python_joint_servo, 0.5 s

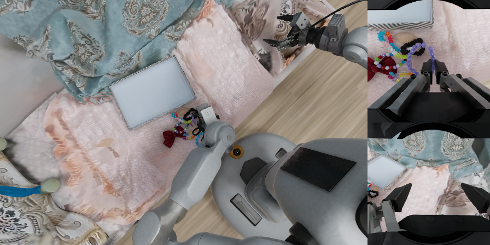R joints -104 44 58 127 46 -33 -6, 426 -339 280, 81 20 -55, 25 -97 1, 98. L joints 16 -54 59 -110 -105 26 -63, 371 25 68, 32 -19 -93, -34 -94 7, 8. Camera 318 197 1143, 9 -8 -99, -69 -72 0
right.servo_j([-1.817, 0.773, 1.006, 2.218, 0.807, -0.583, -0.111])
right.gripper.move(0.098)
left.servo_j([0.277, -0.944, 1.024, -1.917, -1.832, 0.449, -1.095])
left.gripper.move(0.008)

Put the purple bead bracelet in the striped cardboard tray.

left.servo_j([0.099, -0.929, 1.046, -1.858, -1.875, 0.655, -0.973])
left.gripper.move(0.001)
